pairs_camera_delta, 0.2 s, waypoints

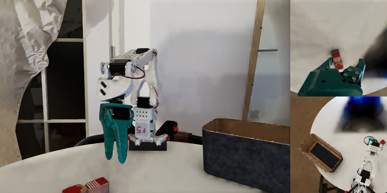R -57 100 355, -8 99 -11, 45 -6 -89, 58. Camera 208, 1 -99 -12

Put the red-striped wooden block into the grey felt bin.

position x=-22 y=+3 z=-8 rotation rx=+3.5 ry=-7.1 rz=+0.3 grip=-1
